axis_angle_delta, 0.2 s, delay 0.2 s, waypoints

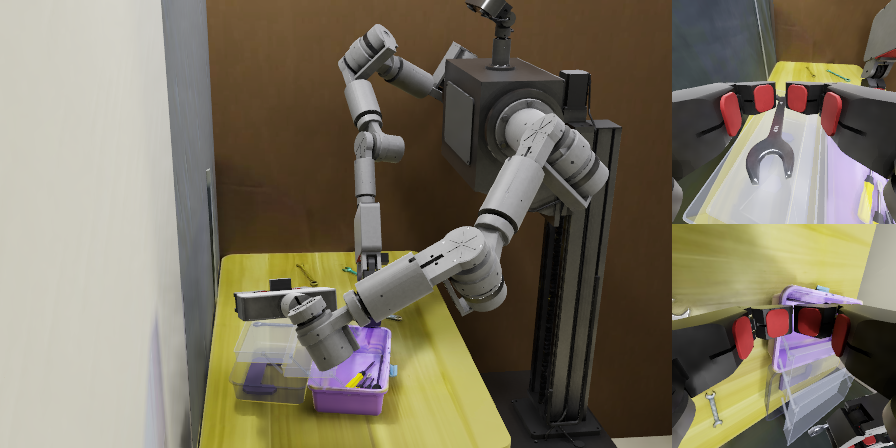R 315 181 61, 3 55 -84, 4 84 55, 0. L 541 197 168, 11 -92 -38, -99 -10 -6, 2. Camera 566 1773 911, -10 -93 -34, -99 11 0

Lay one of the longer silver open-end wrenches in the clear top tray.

right position: 0.0 -0.1 -0.1; rotation: -0.69 -0.33 -0.64 0.3
left position: -0.2 -0.1 -2.1; rotation: -0.30 0.92 -0.26 0.5; gripper: 0.0
